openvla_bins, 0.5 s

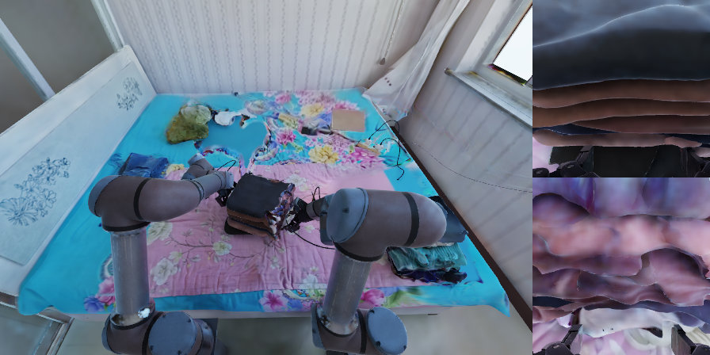R 107 215 1094, -55 39 74, 39 -67 63, 88. L -158 130 1168, 59 70 40, -38 68 -63, 88. Camera 985, -2 -69 -72

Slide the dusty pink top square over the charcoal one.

111 108 148 127 94 93 255 99 146 111 127 95 93 255
